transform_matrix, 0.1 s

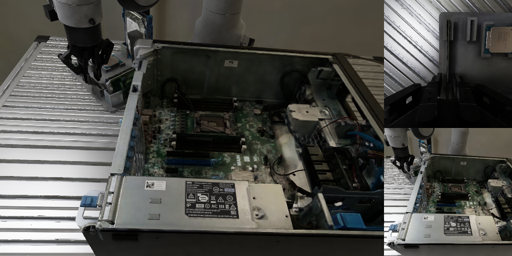R 328 -203 47, -2 -8 -100, -95 32 0, 20. Camera 722 256 465, -64 -27 -72, -46 88 8
matrix: -0.318 -0.948 -0.025 0.328 -0.944 0.319 -0.084 -0.203 0.087 -0.003 -0.996 0.047; gripper: 0.020

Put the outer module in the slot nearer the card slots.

matrix: -0.317 -0.948 -0.031 0.328 -0.943 0.319 -0.092 -0.207 0.097 0.000 -0.995 0.041
